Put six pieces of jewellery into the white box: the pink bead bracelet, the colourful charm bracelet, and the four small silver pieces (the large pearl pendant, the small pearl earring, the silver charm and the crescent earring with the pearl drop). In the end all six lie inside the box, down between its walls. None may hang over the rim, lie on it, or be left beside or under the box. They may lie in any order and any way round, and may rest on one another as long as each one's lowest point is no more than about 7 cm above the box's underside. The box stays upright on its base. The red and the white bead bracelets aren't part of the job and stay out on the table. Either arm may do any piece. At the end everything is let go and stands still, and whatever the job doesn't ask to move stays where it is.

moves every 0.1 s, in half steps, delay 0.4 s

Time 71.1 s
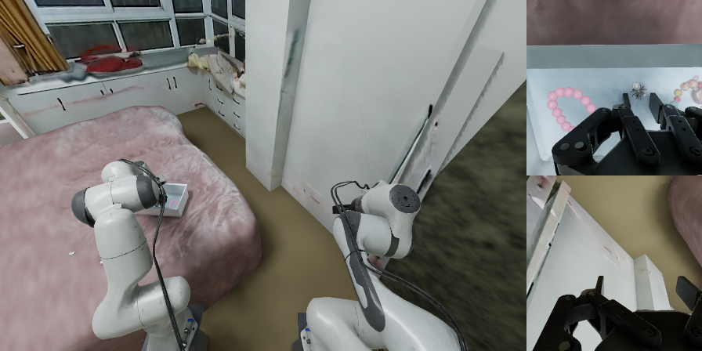C546 R587671364504588548400503504088e563627216 L353766432500600500400500507030e394629346

L466326442
L451362409
L434422366
L424464335
L419494319
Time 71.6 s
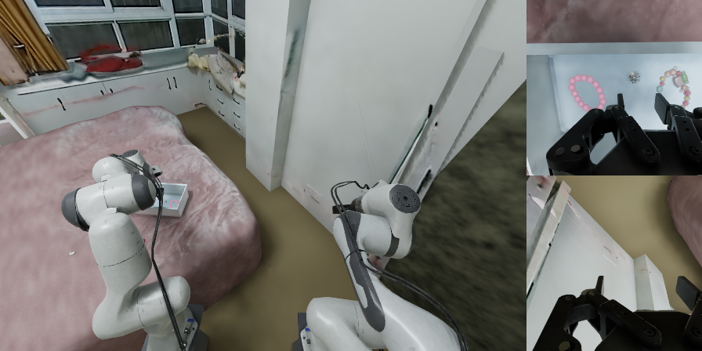C546 R587671364504588548400503504088e563627216 L353746432502600499400502507043e396622338

L419508317504500506500
L421516321507500508500
L426520327507500508500
L426522331506500506500
L426522335506500506500
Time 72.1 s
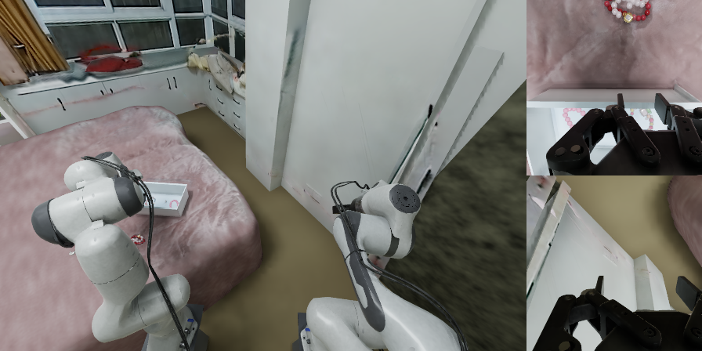C546 R587671364504588548400503504088e563627216 L340737408503600497400503507043e396612324

L425522341508500505500
L427522349508500505500
L437516370508500505500
L444512392509502507500
L459504427507502508500
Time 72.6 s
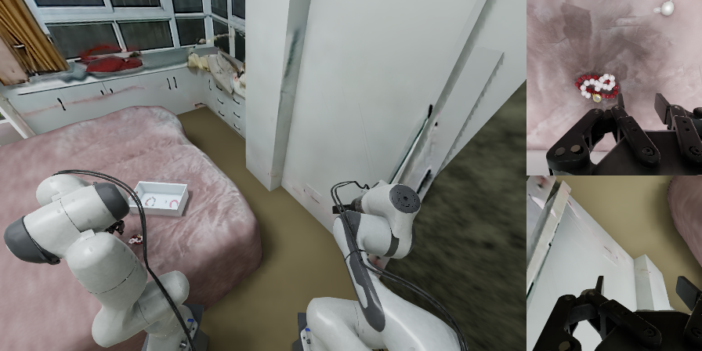C546 R587671364504588548400503504088e563627216 L324746375503600497400503506043e392608315

L469498452507502508500
L478492479505500508500
L486488497504500506500
L488488505504500506500
L488486505504500506500
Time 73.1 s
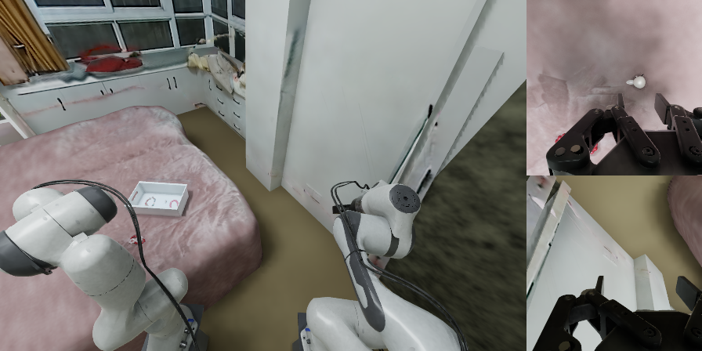C546 R587671364504588548400503504088e563627216 L313752350503600498400503507043e388608310

L488486505504500506500
L488486505504500506500
L490488505504500506500
L494488502
L498490500
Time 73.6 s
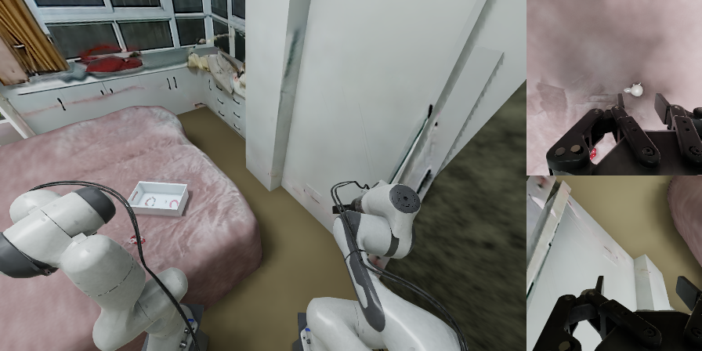C546 R587671364504588548400503504088e563627216 L312753348503600498400503507043e388608310

L502492498
L504494498
L506496500
L504500500
hold
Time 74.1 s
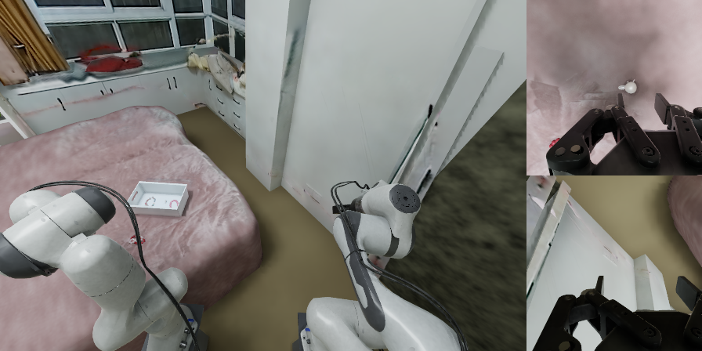C546 R587671364504588548400503504088e563627216 L310752349500600500400500507043e388608309

hold
hold
hold
L500508502500472500500
L502516502500444500500
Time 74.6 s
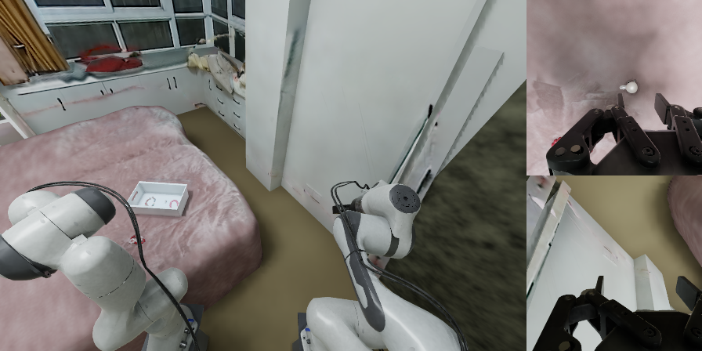C546 R587671364504588548400503504088e563627216 L311751349500600501400500507043e389607309

L502520502498418500500
L502526502498404500500
L498528502496398498500
L496530502496394498500
L494530500496394498500
L492530503496394500500
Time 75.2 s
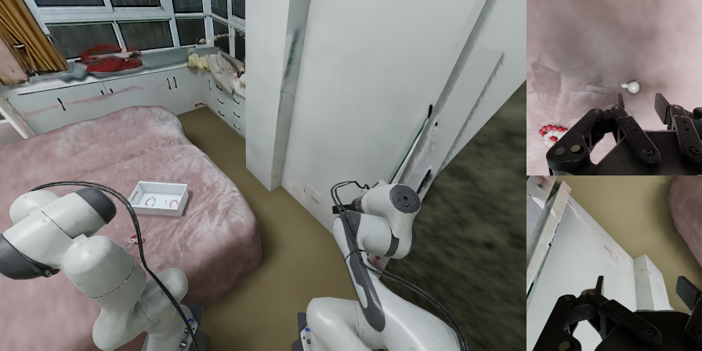C546 R587671364504588548400503504088e563627216 L312752349500600502402500482043e389608309

L492536503496406500500
L490542503496418500500
L490546503496444500500
L488546503496466500500
L486538503496482500500
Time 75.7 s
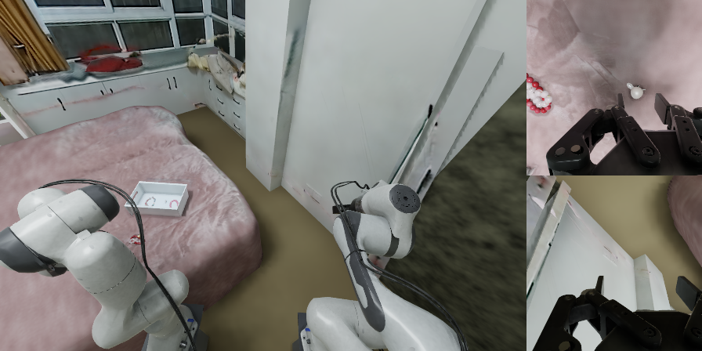C546 R587671364504588548400503504088e563627216 L313755349501600502432502427043e389609313

L486532505496490502500
L487526509496492502500
L487524513498494500500
L489524513498494500500
L489526513498494500500
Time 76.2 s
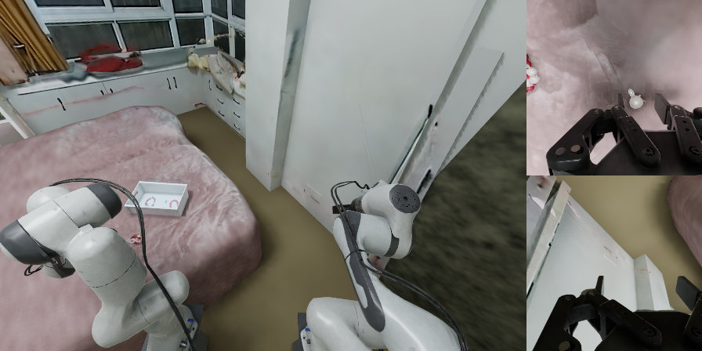C546 R587671364504588548400503504088e563627216 L313761348501600501454501411043e387611317

L487522511
L487518511
L487514511
L487512511
L487512511
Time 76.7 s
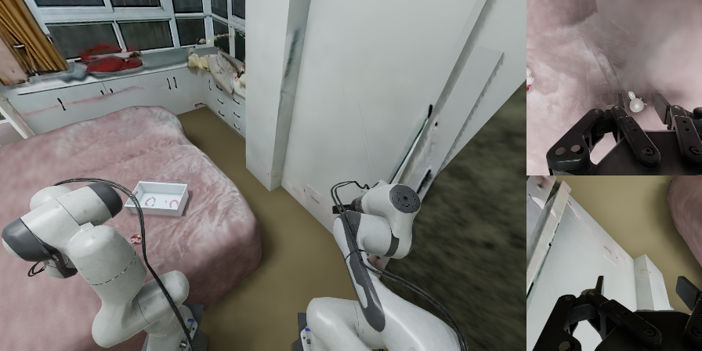C546 R587671364504588548400503504088e563627216 L313763348500600501455501411043e386613319

L489512511
L489512509
L492510505
L494506500
L498506500
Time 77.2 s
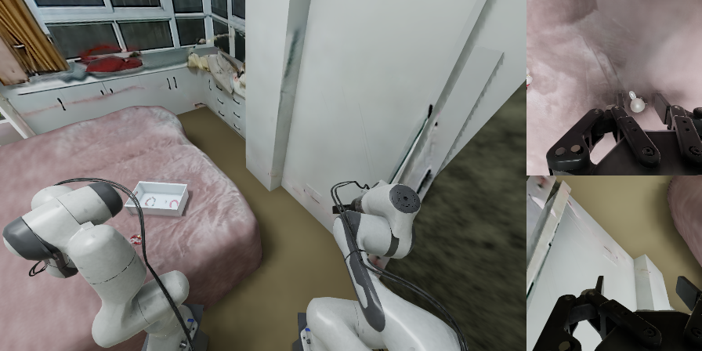C546 R587671364504588548400503504088e563627216 L313764348500600500455500411043e385613320

L498506498
L500506498
L500506498
L500504498498500500460
L500504498498500500460
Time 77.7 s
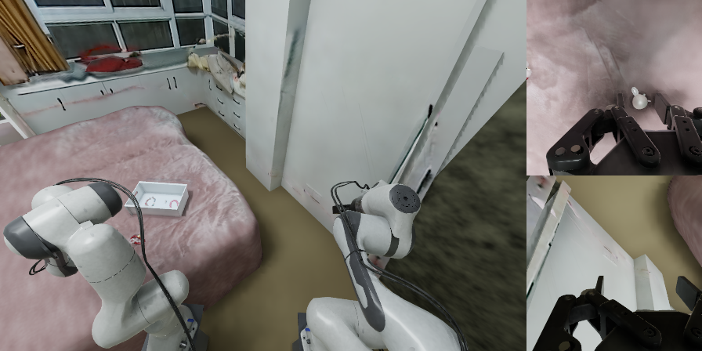C546 R587671364504588548400503504088e563627216 L312765349500600500457500410043e384614320

L500506496498500500460
L499508488498500500470
L499508484498500500479
L499508484498500500479
L499508486498500500479
L501508486
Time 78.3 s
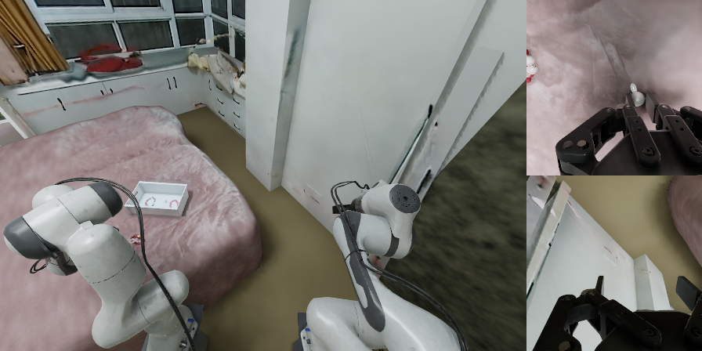C546 R587671364504588548400503504088e563627216 L312764351500600501457501410021e384614320

L501508486
L501508486
L501508486
L501490486
L501472488
L511442511
L525412538
L550396589500518498490
L571390623500534496490
L582400643500550496490
L584410644500562496490
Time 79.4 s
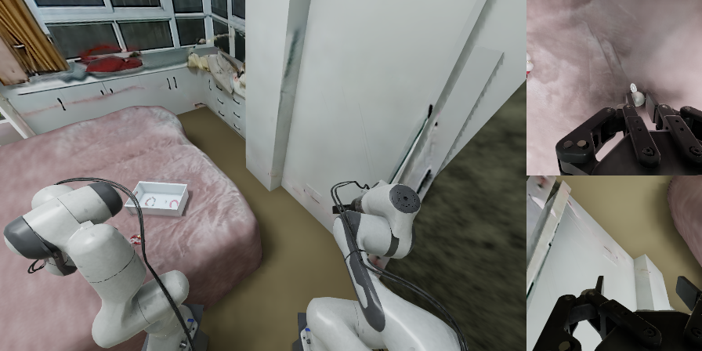C546 R587671364504588548400503504088e563627216 L311763351499600500458499409021e385613320

L582420645498572498490
L578426641498582498490
L574430639498590498490
L570432639498592498490
L566444642496592500490
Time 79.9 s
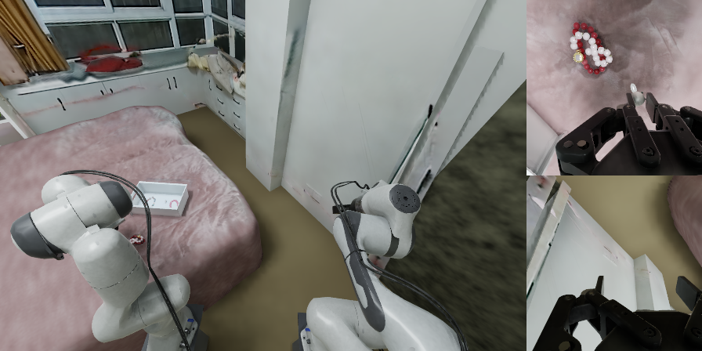C546 R587671364504588548400503504088e563627216 L321748376499600501438500422021e394610319

L562454644494590502490
L558470642494582502490
L554480641494574502490
L543486621494560502490
L531488602494548502490
